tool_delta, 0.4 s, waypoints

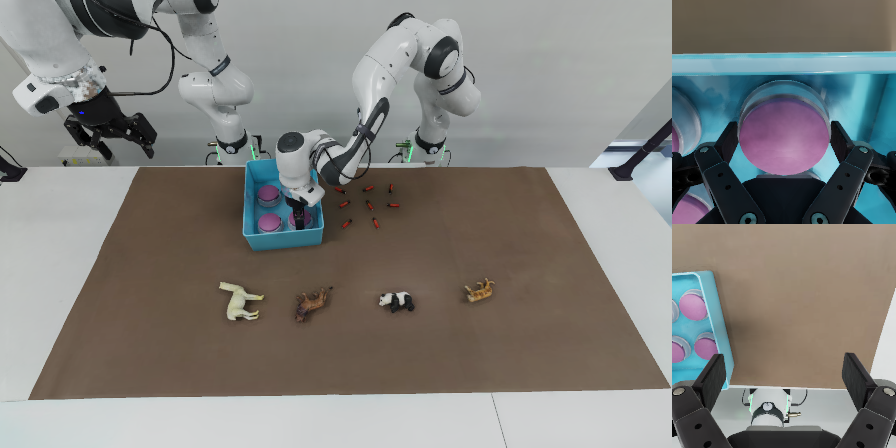R -441 492 529, 1 100 5, -100 1 -6, 87. L -105 875 637, -1 100 1, 12 1 -99, 88. Camera 891, 2 81 58, 100 -2 0

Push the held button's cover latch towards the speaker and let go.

L500500500500500500460
